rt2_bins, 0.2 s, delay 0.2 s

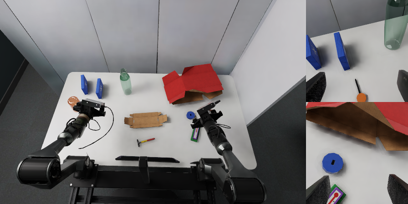R 268 -307 148, 78 -1 -63, 30 -87 39, 69. L 312 285 172, 89 -9 -46, -14 -99 -9, 86. Camera -158 -40 978, 51 1 -86, 2 -100 0

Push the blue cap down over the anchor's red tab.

0 130 129 113 138 135 140 71 123 112 128 130 126 112 20
